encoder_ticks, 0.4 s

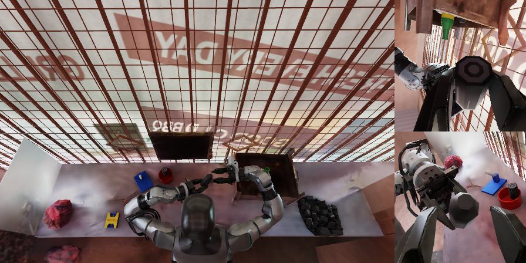R joints -64 -66 11 -4 86 60 58, 247 -48 300, -5 98 -17, 89 -4 -46, 49. L joints -58 69 -15 -45 63 -46 -21, 227 -6 260, 43 -85 -31, 86 49 -14, 31. Camera -89 0 1191, 54 3 -84, 4 -100 -2
1321,1292,2173,2000,3027,2725,2710,49,1391,2828,1878,1541,2770,1529,1806,31

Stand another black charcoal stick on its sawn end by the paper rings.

1310,1327,2184,1983,3047,2728,2656,46,1391,2828,1878,1541,2770,1529,1806,0
